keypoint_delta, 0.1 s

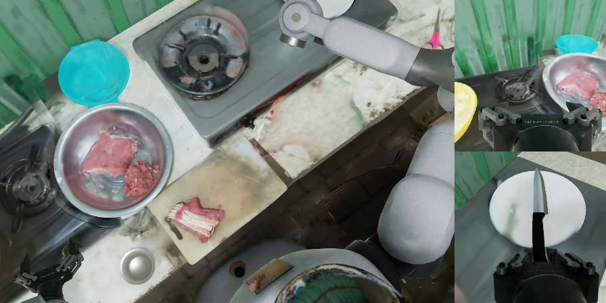R 215 1095 694, 21 82 53, 93 0 -37, 24. L -417 1082 80, -31 57 76, 93 2 36, 102. Camera 1386, 0 96 27, 100 0 0

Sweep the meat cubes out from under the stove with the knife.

R508478493523499492478500510
